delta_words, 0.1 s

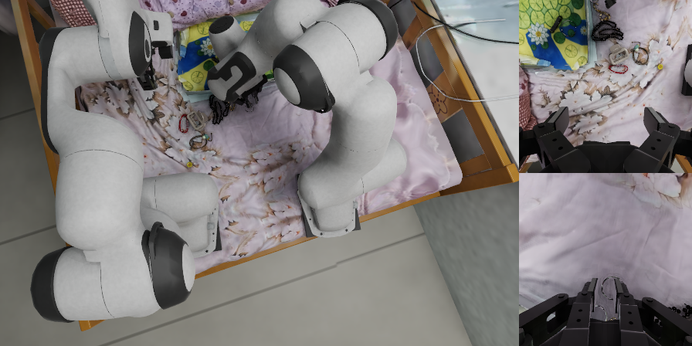R -27 1168 425, 21 94 -28, -80 0 -60, 19. L -270 875 402, -2 100 -1, 12 -1 -99, 85. Camera 1214, 0 99 16, 100 0 0

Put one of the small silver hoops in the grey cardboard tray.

R right 6 down 4 ccw 1 open 1
